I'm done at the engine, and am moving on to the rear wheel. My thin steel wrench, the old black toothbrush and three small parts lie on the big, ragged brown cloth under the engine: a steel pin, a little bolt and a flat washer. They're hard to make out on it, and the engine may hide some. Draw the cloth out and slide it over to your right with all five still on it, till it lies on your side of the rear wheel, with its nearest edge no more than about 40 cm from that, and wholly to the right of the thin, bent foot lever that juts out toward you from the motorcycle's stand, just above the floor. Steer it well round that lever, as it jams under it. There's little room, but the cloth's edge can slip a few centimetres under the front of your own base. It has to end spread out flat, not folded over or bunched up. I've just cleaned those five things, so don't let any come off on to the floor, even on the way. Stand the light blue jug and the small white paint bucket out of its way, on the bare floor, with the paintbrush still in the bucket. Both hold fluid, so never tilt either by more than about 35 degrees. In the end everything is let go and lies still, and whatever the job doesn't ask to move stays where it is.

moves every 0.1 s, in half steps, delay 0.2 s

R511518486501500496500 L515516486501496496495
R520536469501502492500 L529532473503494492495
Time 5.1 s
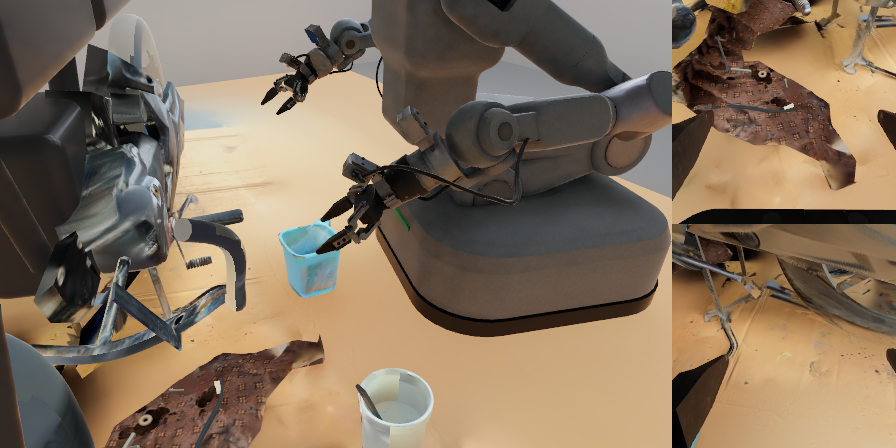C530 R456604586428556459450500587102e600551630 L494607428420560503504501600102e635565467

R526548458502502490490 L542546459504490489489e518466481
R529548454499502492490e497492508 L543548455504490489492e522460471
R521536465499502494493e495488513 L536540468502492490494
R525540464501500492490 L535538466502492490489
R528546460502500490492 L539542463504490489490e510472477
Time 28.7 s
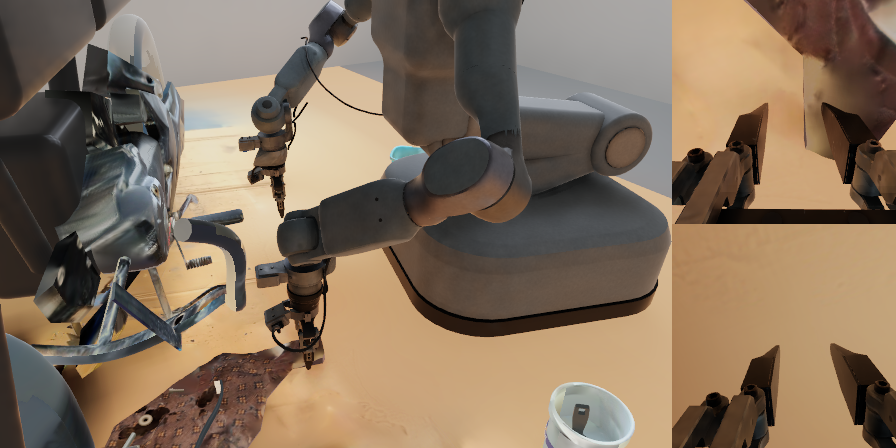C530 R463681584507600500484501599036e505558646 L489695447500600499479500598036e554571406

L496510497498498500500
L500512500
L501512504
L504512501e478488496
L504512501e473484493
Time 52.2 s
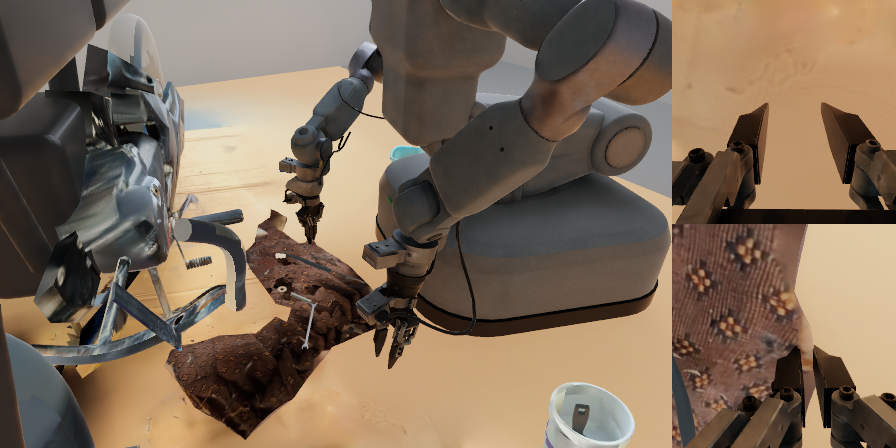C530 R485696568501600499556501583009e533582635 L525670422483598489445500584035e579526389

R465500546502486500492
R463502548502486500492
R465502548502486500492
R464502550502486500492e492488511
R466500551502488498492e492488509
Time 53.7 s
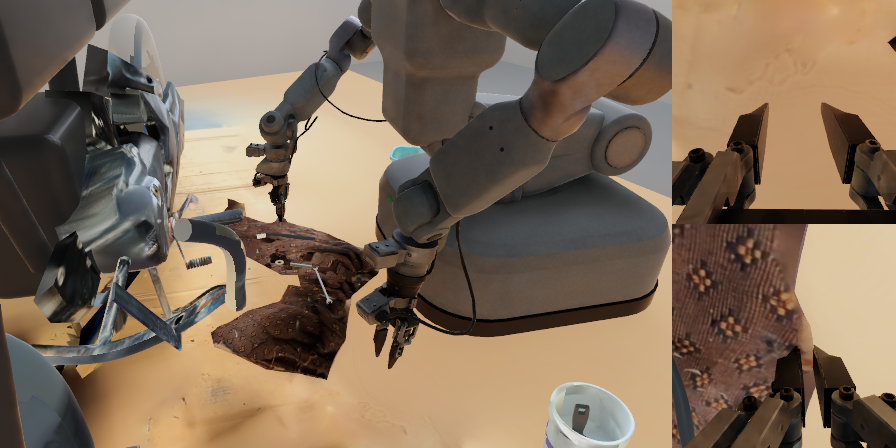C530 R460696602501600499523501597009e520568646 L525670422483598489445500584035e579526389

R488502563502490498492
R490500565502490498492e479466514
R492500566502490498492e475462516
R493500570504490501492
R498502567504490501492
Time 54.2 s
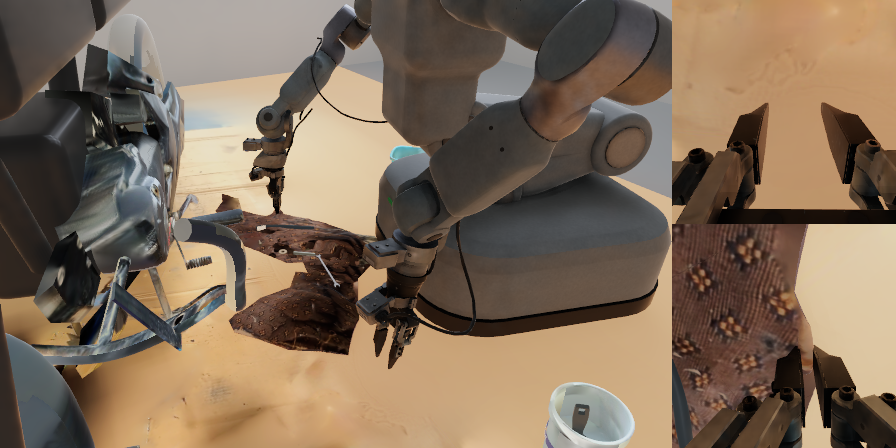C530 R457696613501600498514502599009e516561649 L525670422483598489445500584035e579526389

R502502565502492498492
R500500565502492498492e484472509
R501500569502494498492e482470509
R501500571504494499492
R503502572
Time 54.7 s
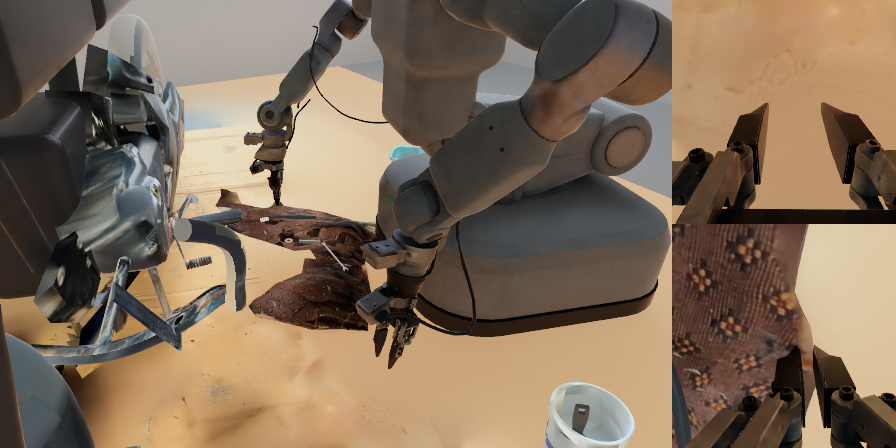C530 R455696629500600498504502600009e513554652 L525670422483598489445500584035e579526389

R504500568
R505500570
R505500570e489480504
R506500568e487482504
R505498570504504501492
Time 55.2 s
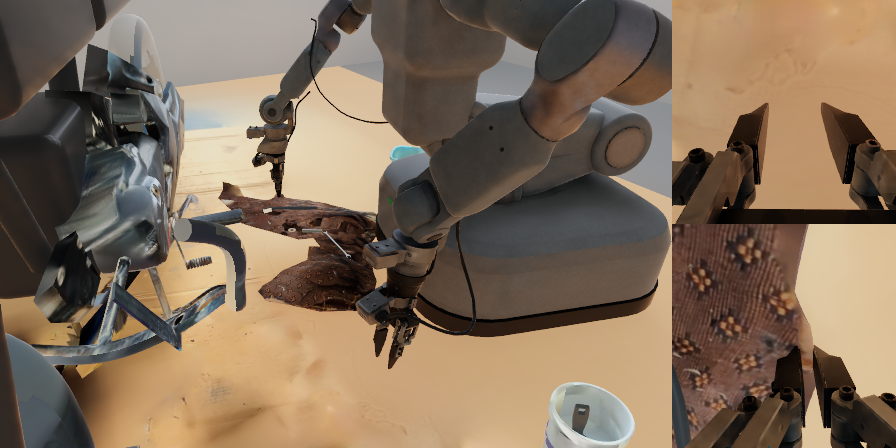C530 R455697644501600499502501600009e512551653 L525670422483598489445500584035e579526389

R507498570502508500492
R510500569502508498492
R513502572504510499492
R516502568502512498492
R519502564502512498492e492496499
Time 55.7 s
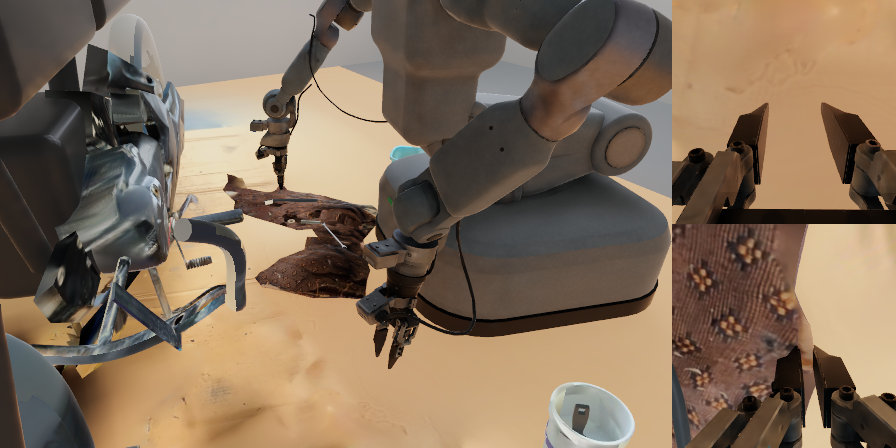C530 R456696659500600499507501600009e511548653 L525670422483598489445500584035e579526389

R518502566502514498492e490496498
R517498564502514498492
R516498566504516499492
R522502559502518498492
R526504556502518500492
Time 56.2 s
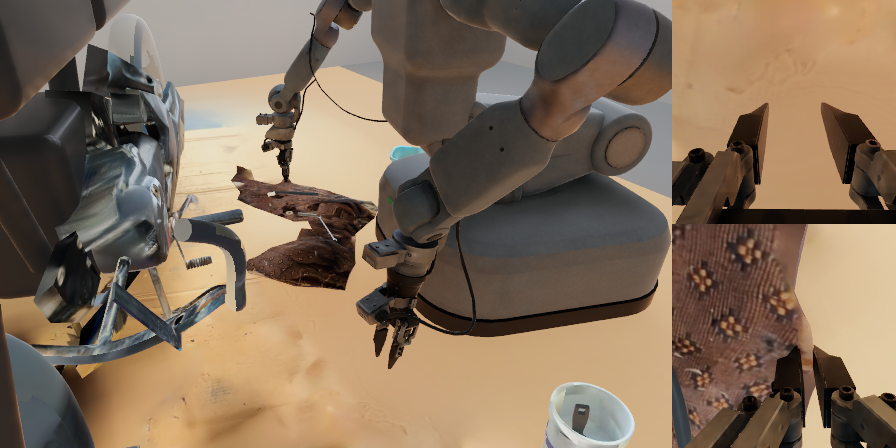C530 R459696673501600499519501598009e510548653 L525670422483598489445500584035e579526389

R528500556502520500492
R531500554502522498492
R533500551502522498492
R534502545500522498492
R540502538500524498492
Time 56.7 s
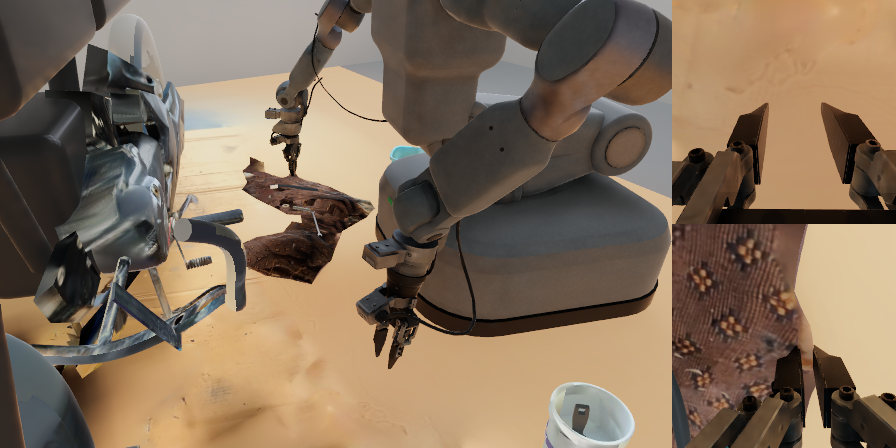C530 R465696686500600499536501593009e511550653 L525670422483598489445500584035e579526389

R540502536502524500492e506496503
R547500533502524498492e507490507
R552498536505524495492
R551498530505524497492
R547500521503522496492
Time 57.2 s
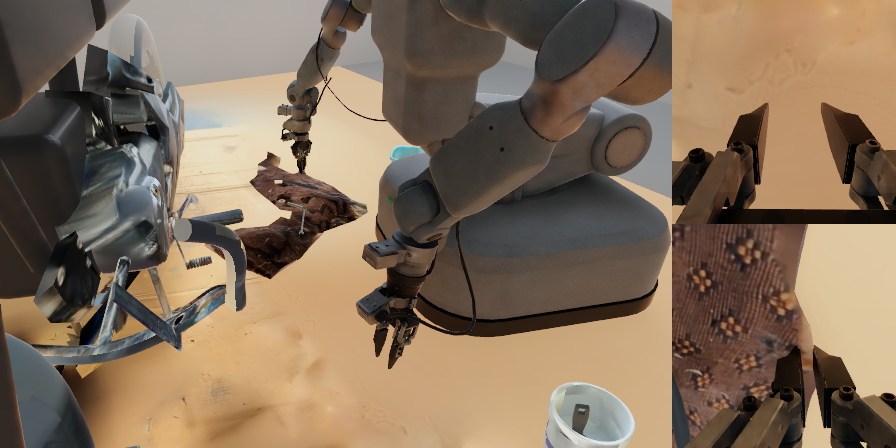C530 R473697693499600498556502583009e513550654 L525670422483598489445500584035e579526389

R540500515501518496492
R534500512500514498492
R526500513502508498492
R521500510503506496492
R513500506503504496528
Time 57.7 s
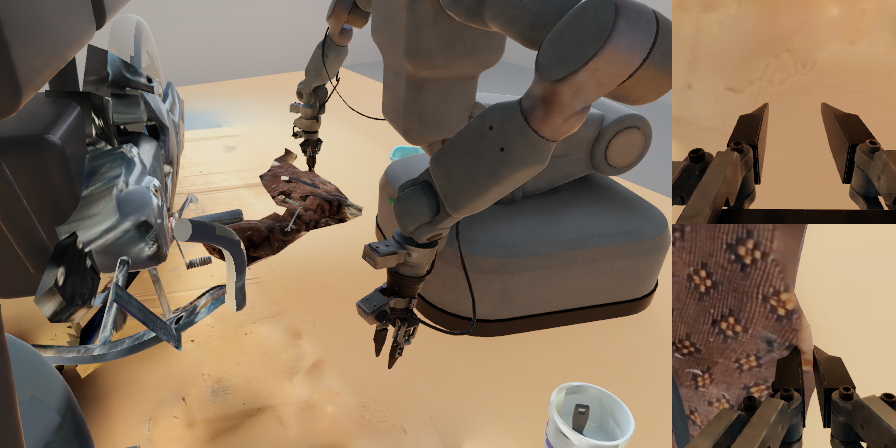C530 R481696696499600498569502573009e517548655 L525670422483598489445500584035e579526389

R511498508502500498528
R507492505502500498523
R508488503500500498507
R508470503e495460513
R509450504e499438518
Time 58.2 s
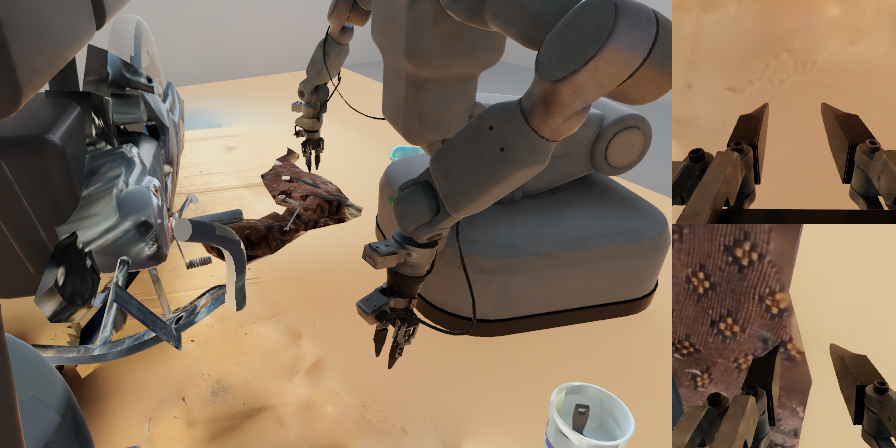C530 R482695696500600499570501571035e517546656 L525670422483598489445500584035e579526389

R506430503
R507422497
R507424493
R507430493
R509462494
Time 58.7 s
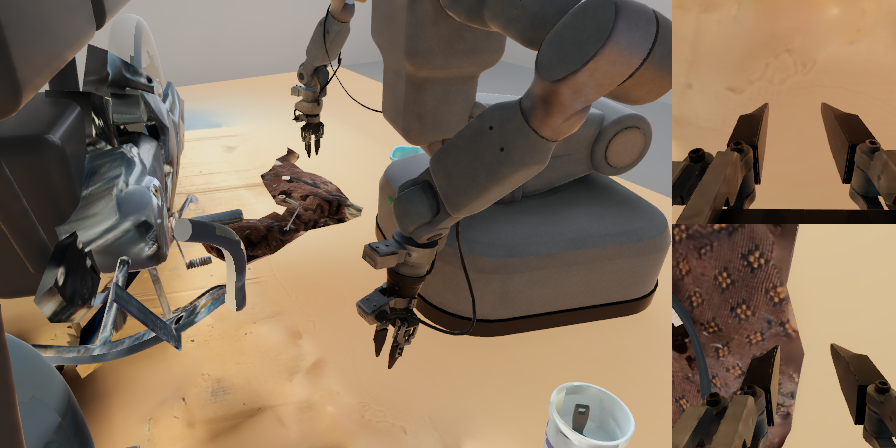C530 R482679698499600499570501571036e518530661 L525670422483598489445500584035e579526389

R507490495
R509504496
R508502501
R508502503
R508502503
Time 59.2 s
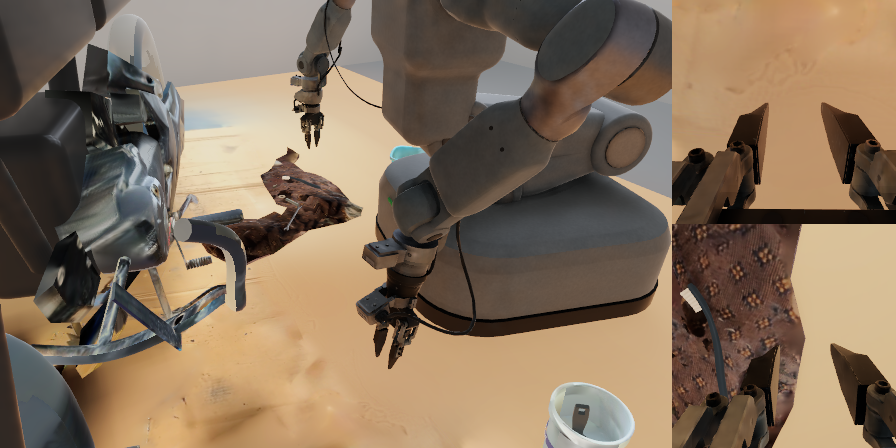C530 R482672697500600499570501571036e519522662 L525670422483598489445500584035e579526389

R506502501
hold
hold
hold
hold
hold
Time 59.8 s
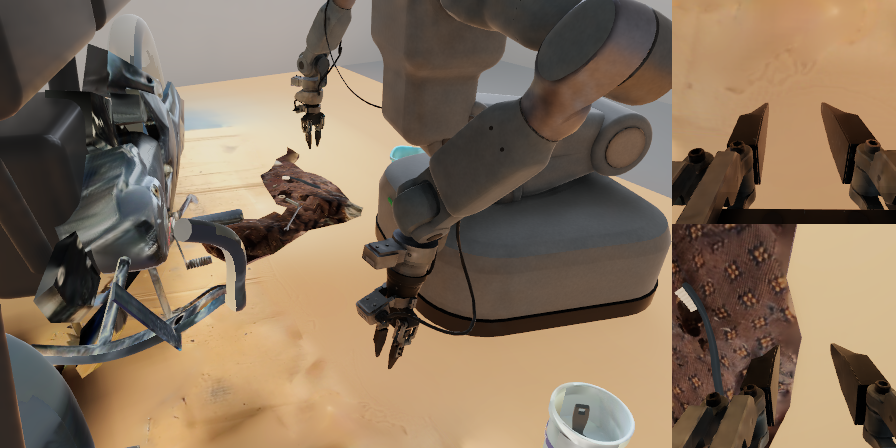C530 R483673697500600499570500571036e519522662 L525670422483598489445500584035e579526389

hold
hold
hold
hold
hold
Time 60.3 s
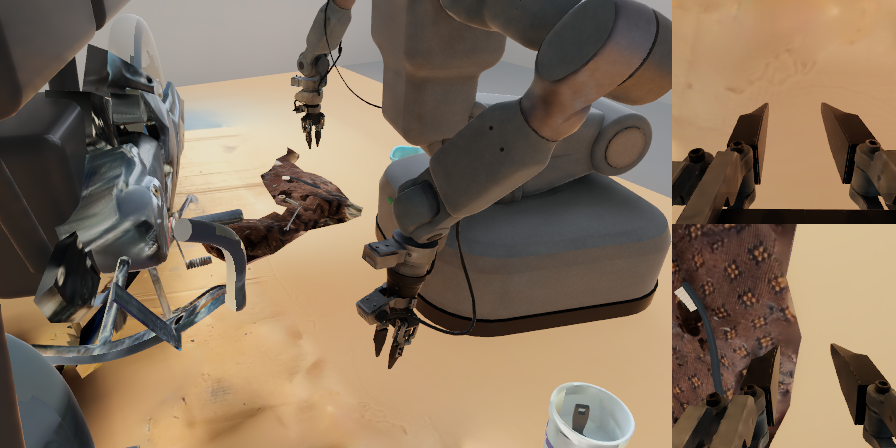C530 R483673697501600499570500571036e519522662 L525670422483598489445500584035e579526389

hold
hold
hold
hold
hold
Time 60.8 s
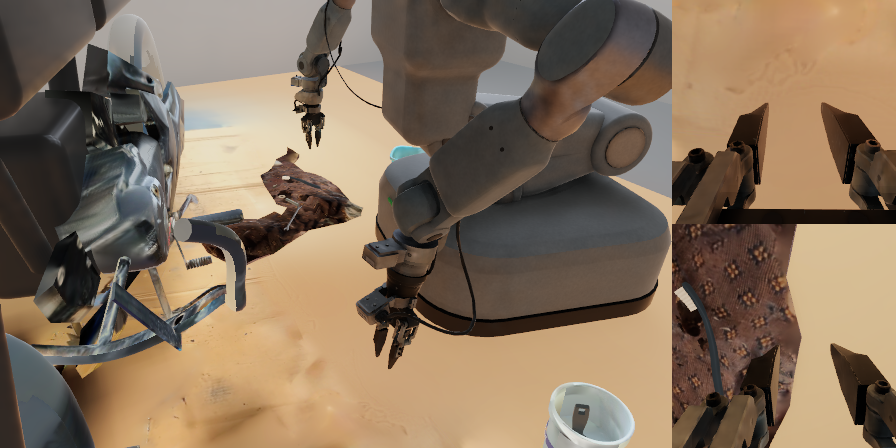C530 R483673697501600499570500571036e519522662 L525670422483598489445500584035e579526389

done
